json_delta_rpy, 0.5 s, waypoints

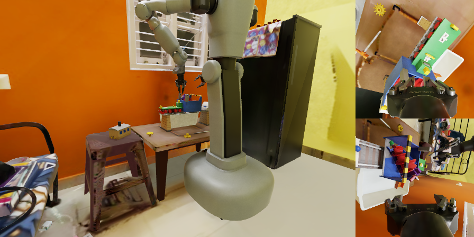R 473 -151 379, 4 85 -52, -13 52 84, 79. L 331 115 318, 34 -29 -90, 84 51 16, 22. Camera -814 885 450, 81 -53 -25, -54 -84 1

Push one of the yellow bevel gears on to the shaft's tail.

{"right": {"position": {"x": 0.1, "y": 0.1, "z": 0.0}, "rotation": {"roll": -0.1, "pitch": -0.1, "yaw": 0.0}, "grip": 0.78}, "left": {"position": {"x": -29.9, "y": 22.3, "z": -33.7}, "rotation": {"roll": -2.5, "pitch": -0.7, "yaw": -3.1}, "grip": 0.23}}
